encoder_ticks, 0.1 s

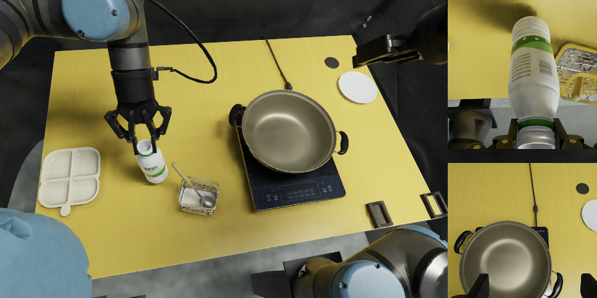R joints -73 -55 -112 -77 83 15, 381 -361 418, 47 0 -88, 1 -100 1, 88. L joints -99 -105 -91 -113 85 -6, 364 85 205, -63 0 -78, -2 -100 1, 35. Camera 85 2 762, 41 -15 -90, -17 -98 9
1219,1418,775,1171,2996,2213,88,918,850,1008,759,3016,1977,35

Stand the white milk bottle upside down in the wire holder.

1206,1402,767,1169,3093,2069,88,924,972,971,816,2998,2114,0
